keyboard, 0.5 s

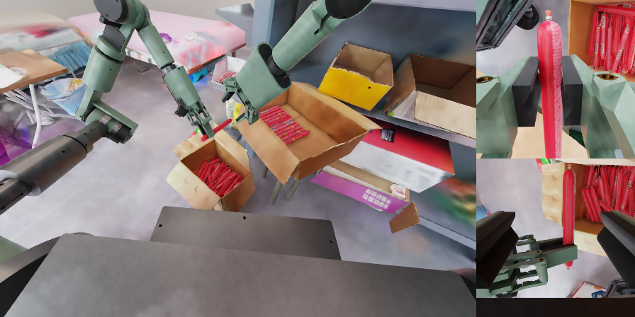R -16 288 412, -45 79 42, 57 61 -54, 59. L -101 369 396, 42 84 -34, -63 54 55, 14. Base. Head 5 52. Camera 876, 0 79 62, 100 0 0

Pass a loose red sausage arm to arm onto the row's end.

R> x1 L> d1 r36 s3 k3 e1 l5 x14
